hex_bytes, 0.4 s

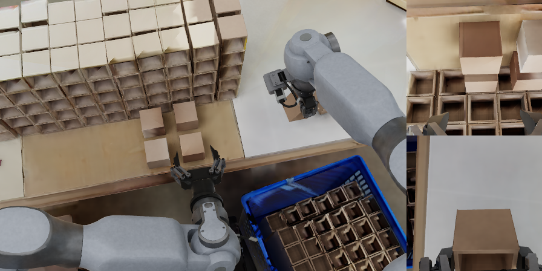R 256 1032 491, 16 98 11, -32 -6 94, 60. L -22 993 351, -16 50 85, -98 0 -19, 81. Camera 1136, 0 93 37, 100 0 0

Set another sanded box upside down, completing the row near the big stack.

95382372979AB478FF8177C97D38179A18ED6D4014
